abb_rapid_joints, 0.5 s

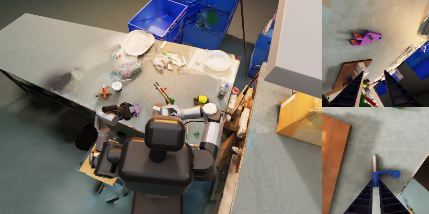R joints -90 -36 87 -109 -78 80 86, 284 -54 15, 4 -17 -98, -99 -17 -1, 14. L joints -10 26 16 -134 48 91 -35, 406 209 124, 61 -33 -72, 79 37 49, 43. Camera -172 -22 1221, 49 3 -87, 8 -100 1
T_ROB_R: MoveAbsJ [-90.3,-36.4,86.9,-108.9,-78.4,80.1,85.6], vmax, fine, tool0;
T_ROB_R: g_MoveTo 13.8;
T_ROB_L: MoveAbsJ [-10.5,25.8,15.5,-133.7,47.9,91.4,-34.9], vmax, fine, tool0;
T_ROB_L: g_MoveTo 42.9;

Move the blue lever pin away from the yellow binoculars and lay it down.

T_ROB_R: g_MoveTo 0.0;
T_ROB_L: MoveAbsJ [-18.8,28.4,9.1,-130.4,43.0,101.5,-61.2], vmax, fine, tool0;
T_ROB_L: g_MoveTo 43.4;
